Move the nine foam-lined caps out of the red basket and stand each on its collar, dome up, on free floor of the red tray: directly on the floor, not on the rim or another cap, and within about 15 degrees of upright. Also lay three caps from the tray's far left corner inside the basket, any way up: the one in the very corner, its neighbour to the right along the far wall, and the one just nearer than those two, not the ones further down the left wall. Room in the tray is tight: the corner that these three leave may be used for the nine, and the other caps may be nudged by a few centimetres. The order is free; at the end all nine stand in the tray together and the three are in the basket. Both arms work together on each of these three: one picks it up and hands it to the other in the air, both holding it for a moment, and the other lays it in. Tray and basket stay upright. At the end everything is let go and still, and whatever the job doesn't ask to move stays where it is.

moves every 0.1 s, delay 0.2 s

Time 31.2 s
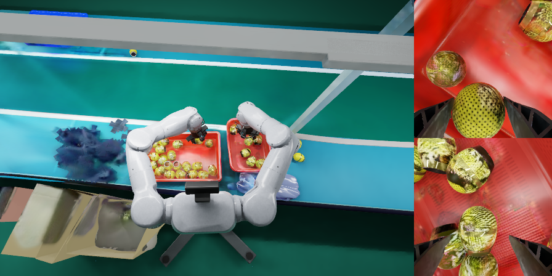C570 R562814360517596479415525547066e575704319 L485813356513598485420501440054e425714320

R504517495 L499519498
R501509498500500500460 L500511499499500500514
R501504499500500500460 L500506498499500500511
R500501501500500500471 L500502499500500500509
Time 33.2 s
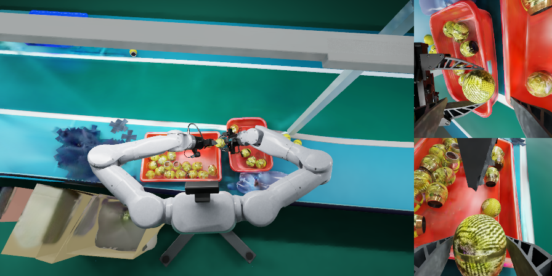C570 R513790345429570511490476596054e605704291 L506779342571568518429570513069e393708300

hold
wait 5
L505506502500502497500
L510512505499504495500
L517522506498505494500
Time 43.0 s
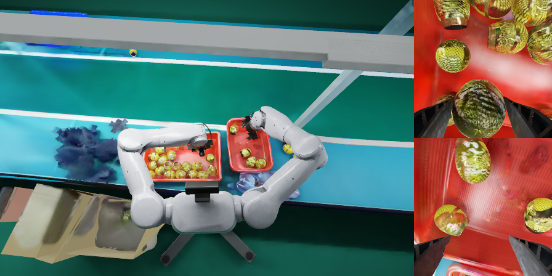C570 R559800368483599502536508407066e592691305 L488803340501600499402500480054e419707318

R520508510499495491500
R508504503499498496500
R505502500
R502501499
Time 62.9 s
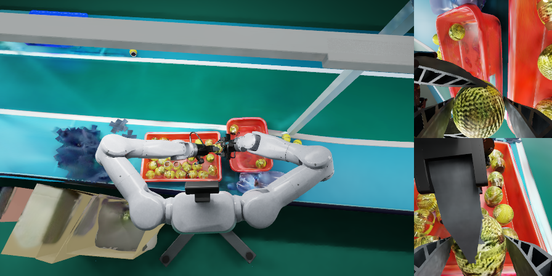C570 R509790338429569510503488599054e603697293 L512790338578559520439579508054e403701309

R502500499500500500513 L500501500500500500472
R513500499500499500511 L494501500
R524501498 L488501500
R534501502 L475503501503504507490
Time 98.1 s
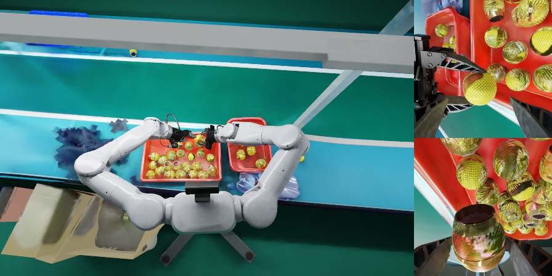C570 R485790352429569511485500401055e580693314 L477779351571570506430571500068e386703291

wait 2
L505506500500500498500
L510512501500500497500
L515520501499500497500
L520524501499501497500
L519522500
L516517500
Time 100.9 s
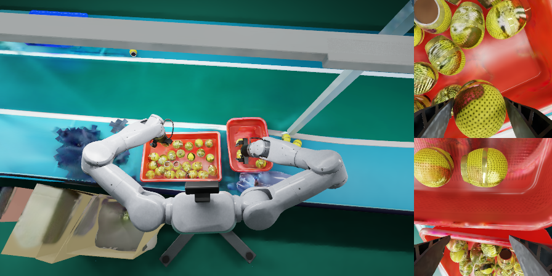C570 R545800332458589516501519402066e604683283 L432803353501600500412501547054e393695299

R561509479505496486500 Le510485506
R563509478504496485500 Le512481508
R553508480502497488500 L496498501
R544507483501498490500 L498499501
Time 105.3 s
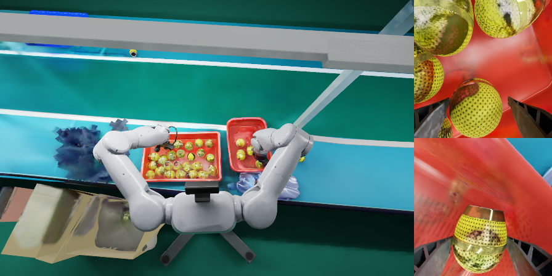C570 R580823322516594471553467422054e580687313 L431821353493600507413491548064e405694309

R489463504502502503490 L506468499501498497500
R480454505504503506490 L513456497502496494500
R461449510507506512490 L526450495504493488500
R445449513509509516490e511463467 L536449491505490483500
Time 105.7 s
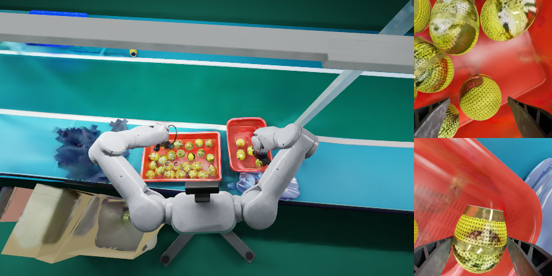C570 R576810322513595473553470420054e581679308 L434810352497600507411494545064e401689305

R435455516510510519490e511473471 L542449488505489481500
R431462517510510520490 L545448487505489479500
R430478516508511521490 L546455486504489478500
R430491514508511522490 L545463486503488478500
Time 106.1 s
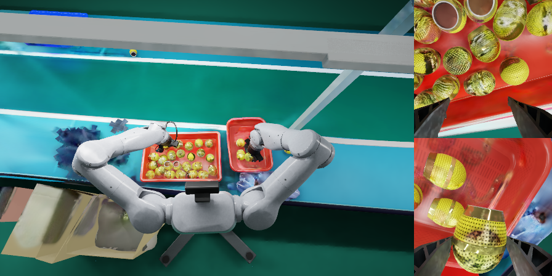C570 R551793327485598485545493411054e586669299 L451790347522597514406517531064e392682293

R431499511506511522490 L545479486501489479506
R431500509504510522490 L546491485500490479506
R432500509503509522490 L545499482499490478500e490524496
R432501508503509522490 L544501481498491478500e492526499
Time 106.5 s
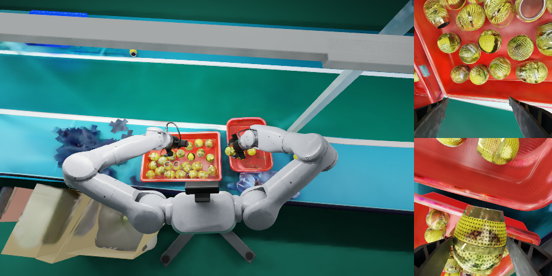C570 R522790335454589500528515405054e590675299 L470779342547585522412545516069e386685285

R443502506502507519490 L537502483497493481500
R453503503500505516490 L531502485497494484500
R471503502500503509490 L519502491498496491500
R485503499499501504490 L509502493498499496500
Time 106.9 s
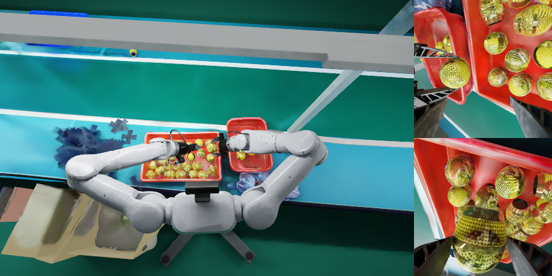C570 R498789339431572510511525404054e589684305 L485779336567569528427568506069e384692286

R494500500 L504500498
L502501499
hold
hold
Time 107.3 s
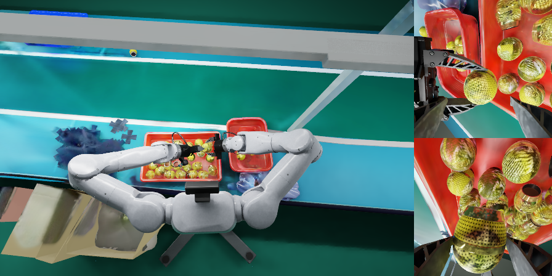C570 R495790339429570510510524403054e587687308 L488779335569567527429571504069e384694287

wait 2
L504506503
L509511505501500498500
L516519507
L520524509500500498500
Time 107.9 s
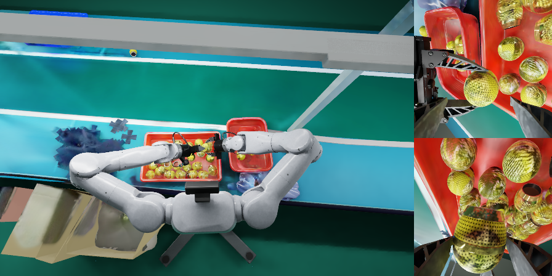C570 R495790339429569510510524403054e587687308 L490781336570566528431572505069e386695290

L520522507
L516519505
L509510503499500501460
L504504501500500501460
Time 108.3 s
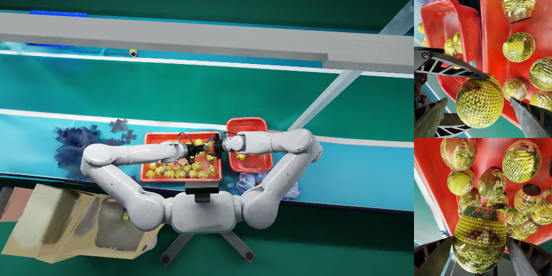C570 R495790339429569510510524403054e587687308 L497789339571565528432573505069e392698299

L501501501500500500470
L501500500500500500471
R501500499500500500514 L500500500500500500471
R502500499500500500513 L499500499500500500471
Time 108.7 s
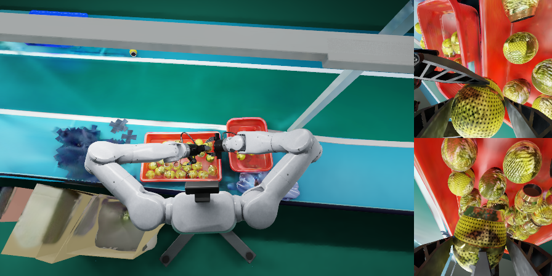C570 R495790339429570511509524403054e588687308 L498790340570565528431573504055e394699301

R513499500500500500511 L494500499
R525499502 L488501499
R534499504 L478502501498498501490
R538500505 L471503502497497503490
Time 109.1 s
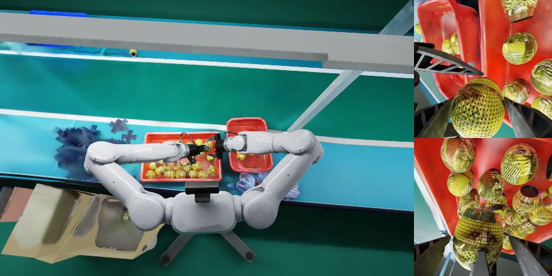C570 R499790338429569509511524404066e590687305 L496790339571565528431573504055e392699299

R531501504 L458505507494492507490
R522501503 L447507510490487510490
R513501501 L439507514489483512490
R508501502 L434508517489482513490
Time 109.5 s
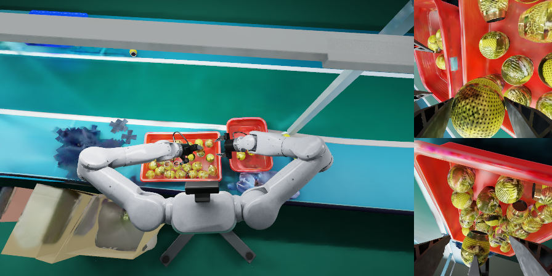C570 R510790339429569510510524404066e596686299 L480793341561574527425566490055e387697292

R504501501 L432509517490481514490
R503501501 L430509518492479514490
R502501501 L431508517493479513490e492502485
R502501501 L431509516494478514490e494503490
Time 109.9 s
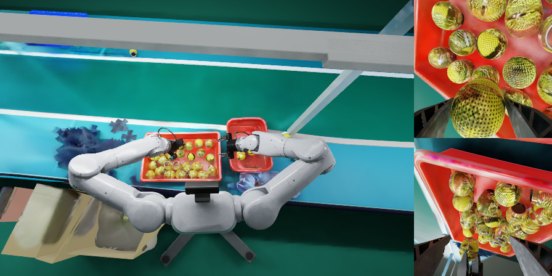C570 R511790339429569510510524404066e597687298 L453797346537589528421546460055e383695285

L433508516496478513490
L435509514496479513490
L445508512497482511490
L457506510499486509490
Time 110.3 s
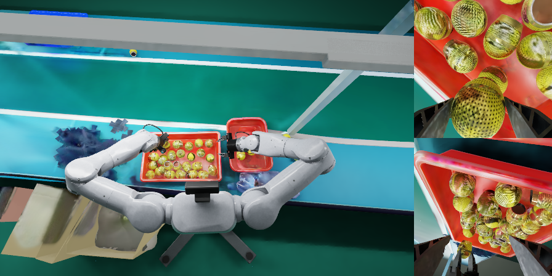C570 R512790339429569510510524404066e597687298 L426801352510595528430527433055e382695283

L475505504499492505490
L488503501499497502490
L496502499
L498502499
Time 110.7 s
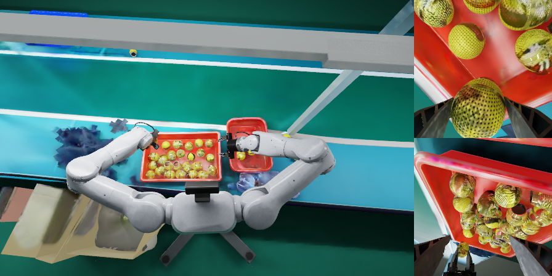C570 R512790339429569511510524404066e597687298 L415802355499596528438521425055e382695284

L498501498
L498501499
L498501499
hold
L499505499
L499510499
L499521499
L499529499499500499490
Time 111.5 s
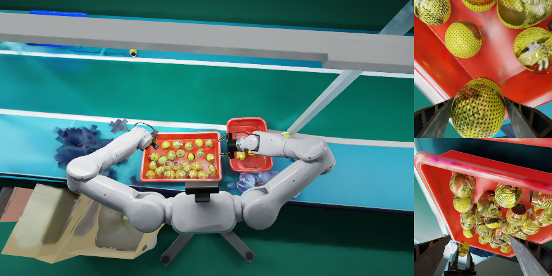C570 R512790339429569511510524404066e597687298 L414804355499596528438521425055e383696285

L499532497
L500532498
L501525499
L501519499
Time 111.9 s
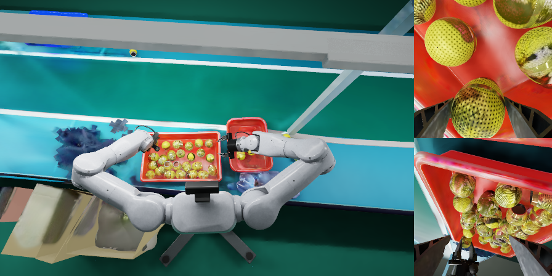C570 R512790339429569511510524404066e597687298 L414816355500596527438521424055e385699289

L501510500500500500514
L501505500500500500511
L501501501500500499509
hold
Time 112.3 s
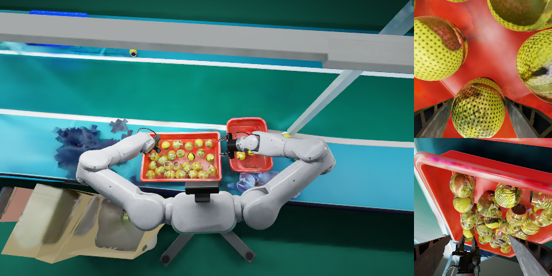C570 R512790339429569511510524404066e597687298 L414821355500596527438521424064e386701292

L500489501
L500479501
L501467501
L501461500
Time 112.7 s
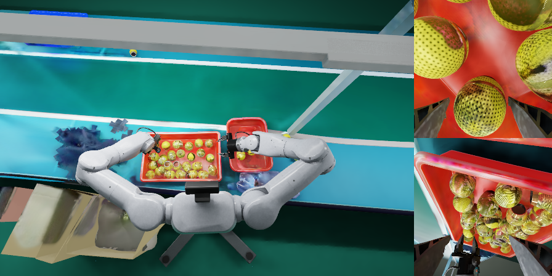C570 R512790339429569511510524404066e597687298 L414817355500596526438521424064e385700290

L501457502
L501457502
L501468502
L502478502
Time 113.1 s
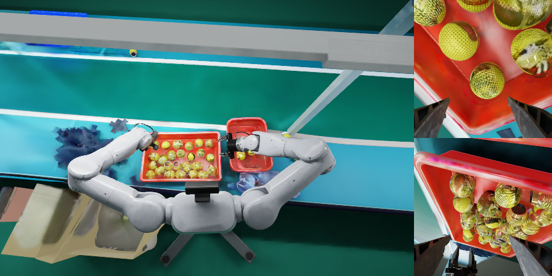C570 R512790339429569511510524404066e597687298 L413802354500597526438520424064e382695284

L501489500
L502495501
hold
hold
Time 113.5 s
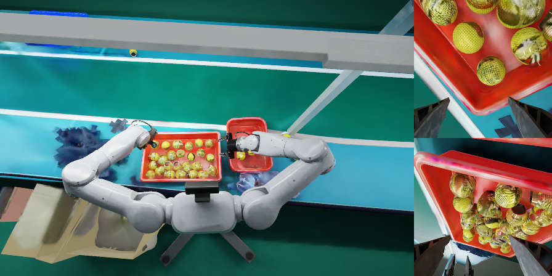C570 R512790339429569511510524404066e597687298 L414796355500596527438521424064e381693280

hold
hold
hold
hold
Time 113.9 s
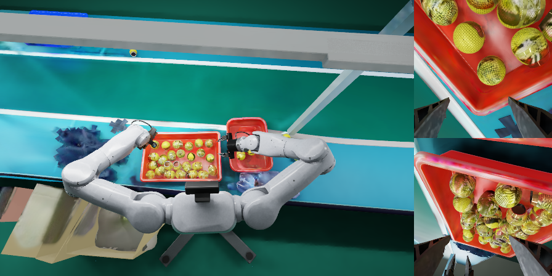C570 R512790339429569511510524404066e597687298 L414796355500596527438521424064e381693280

hold
hold
hold
hold
